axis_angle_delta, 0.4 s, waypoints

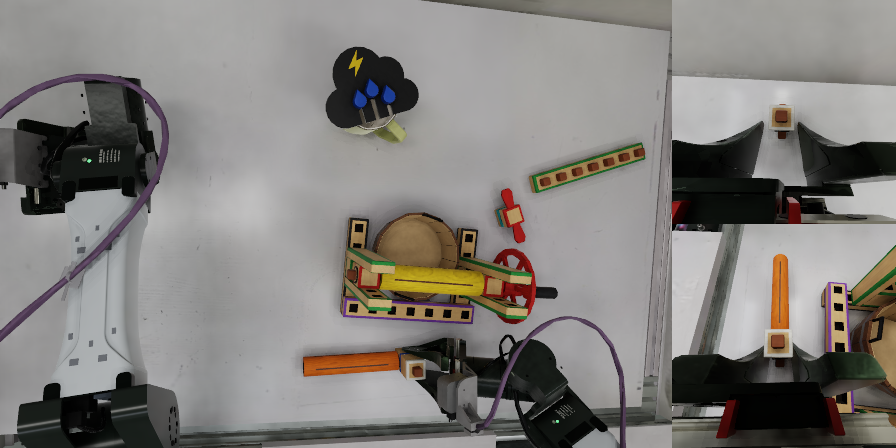R 189 -38 29, -6 90 -43, 100 6 0, 31. L 475 501 43, -4 88 -47, 100 4 0, 52. Camera 449 208 702, -5 -17 -98, 4 -99 16

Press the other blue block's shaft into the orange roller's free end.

right position: 0.0 0.0 0.0; rotation: 0.58 0.14 0.80 0.1; gripper: 1.9
left position: 0.1 1.0 -1.3; rotation: 0.07 0.32 -0.94 0.6; gripper: 5.3
